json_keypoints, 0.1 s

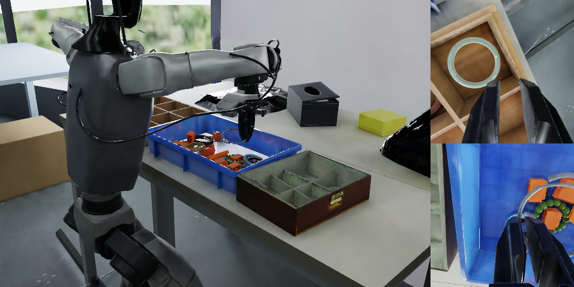R 264 -137 100, -8 -5 -100, -15 99 -3, 5. L 152 247 96, -31 -17 -94, -89 40 22, 16. Camera -386 -800 454, 59 71 -37, 77 -64 0
{"right": {"points": [273.4, -131.7, 219.0, 266.1, -149.5, 99.9, 262.2, -124.8, 99.1]}, "left": {"points": [188.7, 267.3, 208.3, 136.1, 254.1, 99.8, 168.0, 239.6, 92.0]}}

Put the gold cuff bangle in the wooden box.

{"right": {"points": [275.2, -135.3, 219.2, 266.5, -150.1, 100.0, 264.6, -130.2, 99.3]}, "left": {"points": [191.1, 255.6, 211.2, 138.0, 245.3, 102.0, 174.5, 226.2, 94.1]}}
